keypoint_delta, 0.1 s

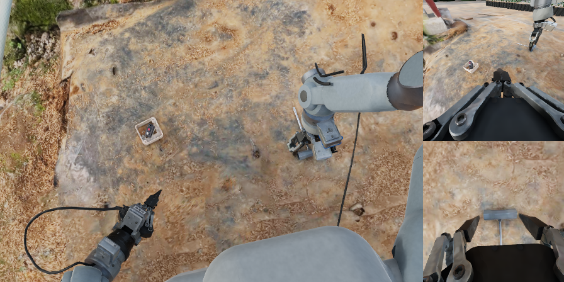R 271 1432 279, 7 97 -24, -96 0 -28, 88. L -127 1288 149, 47 48 74, 84 0 -54, 0. Camera 1447, 0 98 21, 100 0 0

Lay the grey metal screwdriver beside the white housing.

R500501498504500502496500498
